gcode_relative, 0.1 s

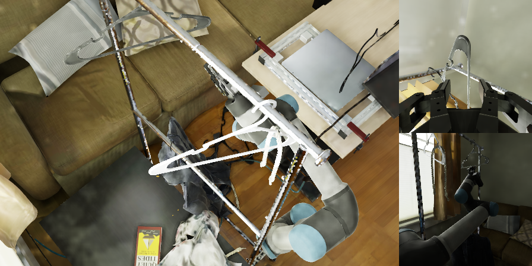R 431 141 908, 81 13 57, 59 -19 -79, 43. Camera -101 641 1963, 34 -29 -90, -65 -76 0

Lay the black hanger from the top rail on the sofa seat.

G91 G1 X8.2 Y0.9 Z4.8 A-0.3 B0.3 C0.0 S33.1
